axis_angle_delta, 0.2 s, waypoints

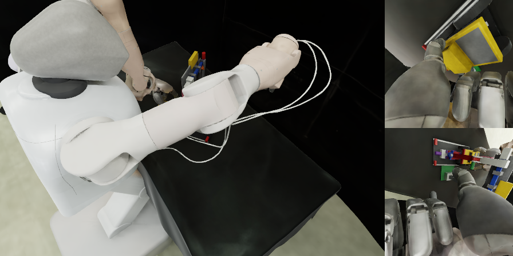R 566 -163 271, -49 13 -86, -87 -9 48, 57, tips -53 -64 202, -50 -132 201, -22 -78 97, -3 -80 91, 16 -85 80. L 364 92 92, -1 -28 -96, 86 49 -15, 72, tips -54 57 199, -53 143 199, -25 78 97, -3 80 93, 15 86 83. Camera -18 -594 950, 36 49 -79, 80 -61 -1

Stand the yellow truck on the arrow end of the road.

right position: 0.0 0.0 0.0; rotation: 0.52 0.33 -0.79 0.1; gripper: 5.9; thumb: 0.0 0.0 0.0; index: 0.0 0.1 0.0
left position: 0.0 0.0 0.0; rotation: -0.47 0.02 0.88 0.1; gripper: 7.6; middle: 0.0 0.0 0.0
